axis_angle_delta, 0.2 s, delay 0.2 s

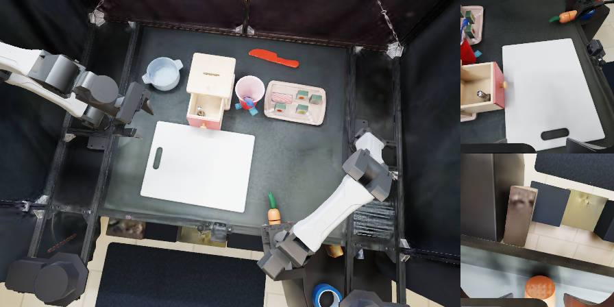R -301 -182 24, 1 -2 -100, -20 98 -2, 64. L -57 238 210, -15 -68 -72, -98 21 0, 74. Camera -294 -23 954, 23 1 -97, 9 -100 1

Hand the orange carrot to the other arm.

right position: 0.1 0.0 0.1; rotation: 0.96 0.27 0.03 0.1; gripper: 0.9
left position: 0.0 0.0 0.0; rotation: 0.85 -0.48 0.21 0.1; gripper: 7.4
